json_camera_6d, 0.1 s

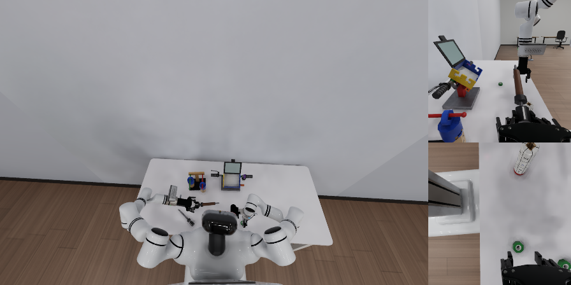R 199 528 1132, 0 63 78, 7 -77 63, 47. L -115 412 1105, 91 28 32, -2 79 -62, 26. Camera 1281, 0 -63 -78
{"right": {"position": [0.199, 0.528, 1.132], "rotation": [-0.997, -0.054, 0.047, 0.071, -0.774, 0.630], "gripper": 0.047}, "left": {"position": [-0.115, 0.412, 1.105], "rotation": [0.418, -0.552, -0.722, -0.025, 0.787, -0.616], "gripper": 0.026}}

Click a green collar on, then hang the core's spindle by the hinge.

{"right": {"position": [0.199, 0.541, 1.147], "rotation": [-0.997, -0.054, 0.046, 0.071, -0.773, 0.631], "gripper": 0.048}, "left": {"position": [-0.115, 0.412, 1.105], "rotation": [0.418, -0.552, -0.722, -0.025, 0.787, -0.616], "gripper": 0.000}}
